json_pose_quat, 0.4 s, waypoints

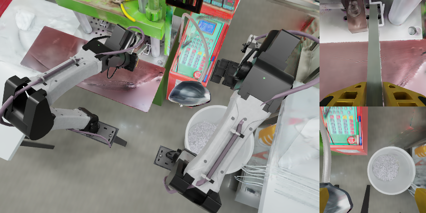R 278 -243 306, 47 -1 -88, 1 -100 2, 94. L 310 140 115, 48 -2 -88, -3 -100 0, 15. Camera -20 -116 827, 25 10 -96, 36 -93 0
{"right": {"position": [0.278, -0.243, 0.306], "rotation": [0.006, 0.971, 0.008, 0.240], "gripper": 0.094}, "left": {"position": [0.310, 0.140, 0.115], "rotation": [0.005, 0.969, -0.014, 0.247], "gripper": 0.015}}

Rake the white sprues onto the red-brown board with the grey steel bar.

{"right": {"position": [0.278, -0.243, 0.307]}, "left": {"position": [0.308, 0.138, 0.106], "rotation": [0.003, 0.973, -0.019, 0.230], "gripper": 0.000}}
